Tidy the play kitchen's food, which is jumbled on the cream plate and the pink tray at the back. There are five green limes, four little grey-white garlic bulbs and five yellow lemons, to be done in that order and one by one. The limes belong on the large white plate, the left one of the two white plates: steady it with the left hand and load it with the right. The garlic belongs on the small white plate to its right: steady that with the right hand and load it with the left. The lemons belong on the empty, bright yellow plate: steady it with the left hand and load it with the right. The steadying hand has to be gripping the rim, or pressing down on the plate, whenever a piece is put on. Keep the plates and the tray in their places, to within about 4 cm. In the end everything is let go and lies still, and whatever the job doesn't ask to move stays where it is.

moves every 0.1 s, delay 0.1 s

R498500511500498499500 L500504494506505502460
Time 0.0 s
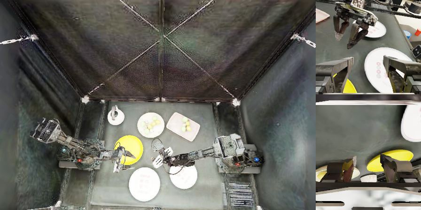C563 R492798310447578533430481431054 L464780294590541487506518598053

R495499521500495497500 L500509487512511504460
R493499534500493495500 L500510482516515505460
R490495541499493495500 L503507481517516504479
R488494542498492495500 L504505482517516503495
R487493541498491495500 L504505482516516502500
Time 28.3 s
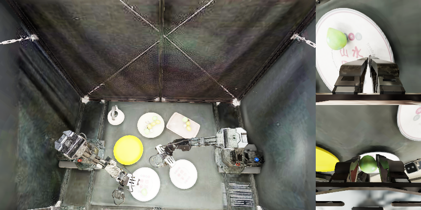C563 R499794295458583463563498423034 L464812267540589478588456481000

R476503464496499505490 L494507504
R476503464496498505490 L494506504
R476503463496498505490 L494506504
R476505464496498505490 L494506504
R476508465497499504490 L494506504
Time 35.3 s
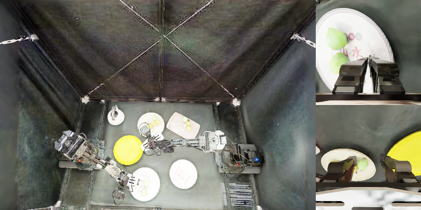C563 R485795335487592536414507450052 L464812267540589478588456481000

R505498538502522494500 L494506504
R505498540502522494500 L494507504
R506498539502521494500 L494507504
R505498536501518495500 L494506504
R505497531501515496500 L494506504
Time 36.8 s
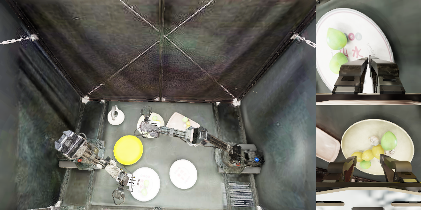C563 R487795360518592536402520497052 L464812267540589478588456481000

R503497508 L494506504
R503498507 L494507504
R503497507 L494507504
R502498507 L494506504
R501498504 L494506503
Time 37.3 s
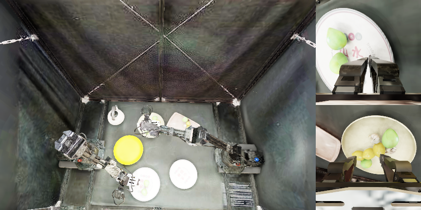C563 R488795361519591536402521499052 L464812267540589478588456481000

R501499502 L494506504
L494507504
L494506504
L494506504
L494506504
L494507504
R502504512 L494506504
R504508524 L494506504
R507512532 L494506504
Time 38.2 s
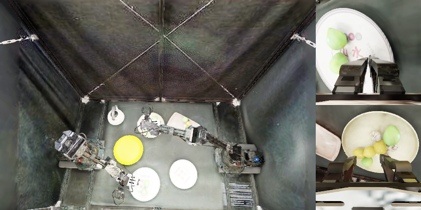C563 R488795365519591536402521498052 L464812267540589478588456481000

R507515535 L494506504
R505514528 L494507504
R503513520 L494506504
R502512514 L494506504
R501514509 L494506504
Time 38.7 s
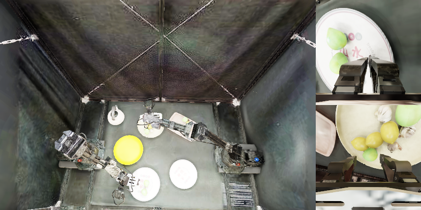C563 R491801377519591536402521500052 L464812267540589478588456481000

R502517506 L494506504
R504519506 L494506503
R505520505 L494506504
R506520506 L494507504
R504515503 L494506504
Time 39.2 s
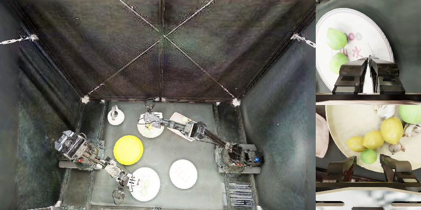C563 R491806379518591537402520499052 L464812267540589478588456481000

R503509501 L494507504
R503506500 L494507504
R502505499 L494506504
R502505499 L494506504
R502505499 L494507504
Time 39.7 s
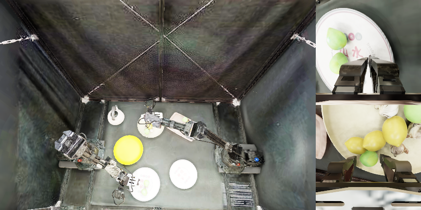C563 R492808380518591537402520498052 L464812267540589478588456481000

R502504499 L494506504
R501503499 L494506504
R500502500501500500460 L494507504
R500501500501500500460 L494507504
R500500499500500500461 L494506504
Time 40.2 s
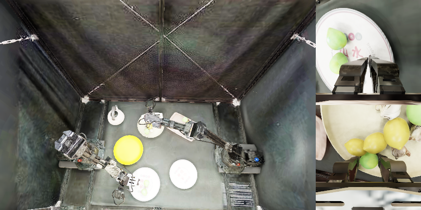C563 R492809380519591537402521499038 L464812267540589478588456481000

R500500498500500500463 L494506504
R500500499500500500463 L494507504
R500499499500500500463 L494506504
R502490498 L494506504
R504480497 L494506504
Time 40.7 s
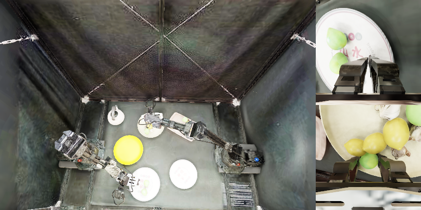C563 R493809380519591537402521499038 L464812267540589478588456481000

R506466496 L494507504
R505452496 L494506504
R501461497 L494506504
R500476499 L494507504
R498487499 L494506504
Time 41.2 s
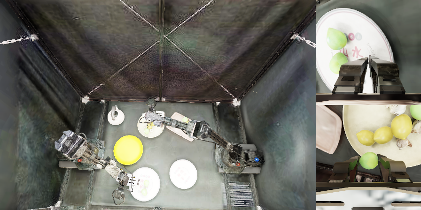C563 R495800379521591536402522500038 L464812267540589478588456481000

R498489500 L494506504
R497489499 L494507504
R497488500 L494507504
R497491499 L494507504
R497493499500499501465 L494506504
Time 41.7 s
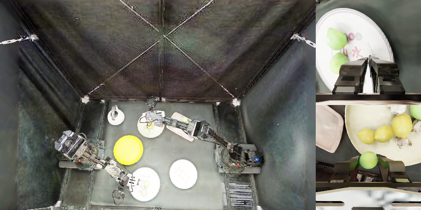C563 R496798379520591537402522499016 L464812267540589478588456481000

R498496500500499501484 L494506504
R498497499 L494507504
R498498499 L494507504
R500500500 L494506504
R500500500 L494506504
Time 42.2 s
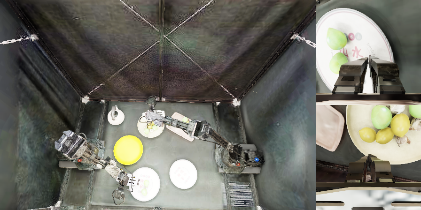C563 R495796379519591537402521499000 L464812267540589478588456481000

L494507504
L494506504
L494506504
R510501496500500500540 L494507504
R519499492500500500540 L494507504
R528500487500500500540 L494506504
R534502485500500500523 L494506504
